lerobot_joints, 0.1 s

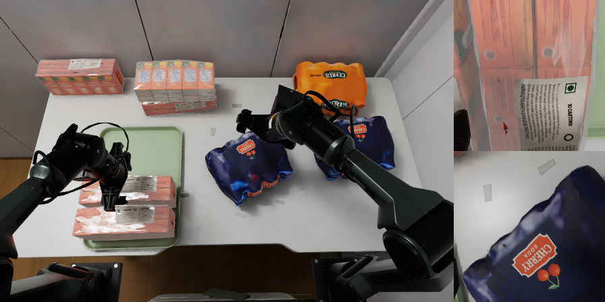R joints 31 96 -72 -3 47 49, 347 -107 199, 38 21 -90, -20 -93 -30, 100. L joints -14 83 -47 -4 57 -103, 226 238 136, -1 -5 -100, 100 1 -1, 83. Camera 2 -2 862, 40 -3 -92, -1 -100 2
{"right_j1.pos": 30.8, "right_j2.pos": 95.8, "right_j3.pos": -71.7, "right_j4.pos": -3.4, "right_j5.pos": 47.5, "right_j6.pos": 48.6, "right_grip.pos": 100, "left_j1.pos": -14.0, "left_j2.pos": 82.7, "left_j3.pos": -47.1, "left_j4.pos": -3.8, "left_j5.pos": 57.4, "left_j6.pos": -103.0, "left_grip.pos": 83}

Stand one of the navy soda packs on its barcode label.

{"right_j1.pos": 30.8, "right_j2.pos": 95.8, "right_j3.pos": -71.7, "right_j4.pos": -3.4, "right_j5.pos": 47.5, "right_j6.pos": 48.6, "right_grip.pos": 100, "left_j1.pos": -14.0, "left_j2.pos": 82.8, "left_j3.pos": -47.1, "left_j4.pos": -3.8, "left_j5.pos": 57.4, "left_j6.pos": -103.0, "left_grip.pos": 85}
